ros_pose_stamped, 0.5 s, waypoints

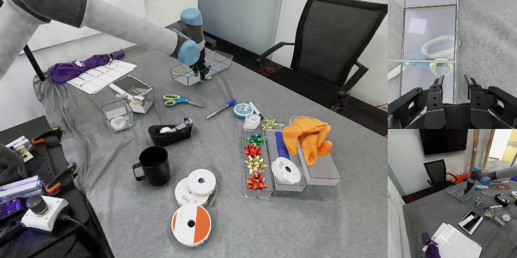R 826 63 60, 20 15 -97, 19 -97 -12, 30. Camera 265 -725 609, 40 62 -68, 81 -58 -5
pose: {position: {x: 0.8261, y: 0.0634, z: 0.0596}, orientation: {x: -0.988, y: -0.089, z: -0.108, w: 0.069}}
gripper: {position: 0.0303}

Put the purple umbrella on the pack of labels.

pose: {position: {x: 0.8028, y: 0.0958, z: 0.1438}, orientation: {x: -0.988, y: -0.089, z: -0.108, w: 0.070}}
gripper: {position: 0.0849}
